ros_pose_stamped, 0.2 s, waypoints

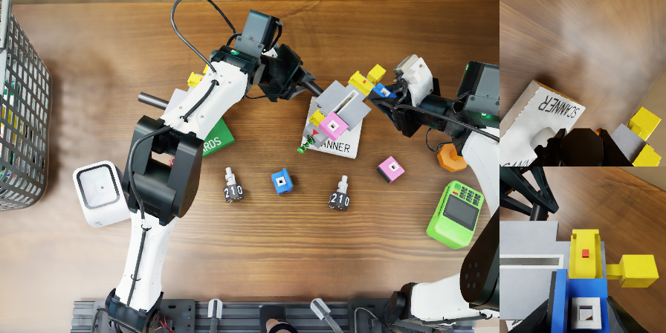R 417 -228 147, 57 59 -57, 71 -70 -1, 34. L 484 -81 93, 20 -72 -67, 48 -52 70, 20. Camera 30 32 906, 30 1 -95, 0 -100 -1
right_pose: {position: {x: 0.4167, y: -0.2275, z: 0.1467}, orientation: {x: -0.817, y: -0.342, z: -0.428, w: 0.183}}
right_gripper: {position: 0.0339}
left_pose: {position: {x: 0.4836, y: -0.0812, z: 0.0930}, orientation: {x: 0.872, y: 0.273, z: -0.010, w: 0.407}}
left_gripper: {position: 0.0204}

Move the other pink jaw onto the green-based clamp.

right_pose: {position: {x: 0.4210, y: -0.2236, z: 0.1471}, orientation: {x: -0.817, y: -0.341, z: -0.430, w: 0.178}}
right_gripper: {position: 0.0240}
left_pose: {position: {x: 0.4841, y: -0.0816, z: 0.0937}, orientation: {x: 0.871, y: 0.272, z: -0.010, w: 0.408}}
left_gripper: {position: 0.0143}
